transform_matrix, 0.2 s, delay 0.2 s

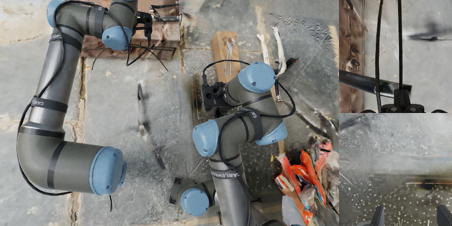R 379 -178 428, 0 0 -100, 93 38 0, 60. L 550 224 348, -1 1 -100, -93 -36 0, 3. Camera 131 43 1131, 24 -9 -97, 28 -95 16
right matrix: -0.375 0.927 0.004 0.379 0.927 0.375 0.004 -0.178 0.003 0.005 -1.000 0.428; gripper: 0.060
left matrix: 0.360 -0.933 -0.007 0.550 -0.933 -0.360 0.006 0.224 -0.008 0.004 -1.000 0.348; gripper: 0.003

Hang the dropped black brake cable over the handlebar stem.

right matrix: -0.375 0.927 0.003 0.379 0.927 0.375 0.003 -0.178 0.002 0.003 -1.000 0.428
left matrix: 0.360 -0.933 -0.003 0.550 -0.933 -0.360 0.003 0.224 -0.004 0.001 -1.000 0.343; gripper: 0.018
